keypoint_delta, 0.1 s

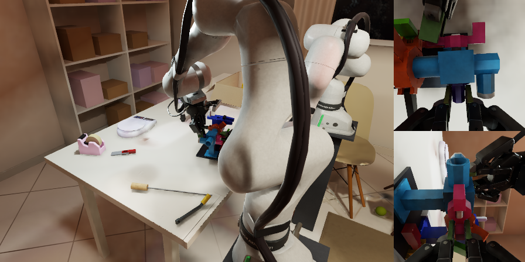R 114 542 950, -80 0 59, -1 -100 -1, 13. L 19 537 951, 24 97 -7, -34 2 -94, 18. Camera 642, 0 48 88, 100 1 0

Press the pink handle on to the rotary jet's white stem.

R491499504499486501499511501 L522504495514496508502497474
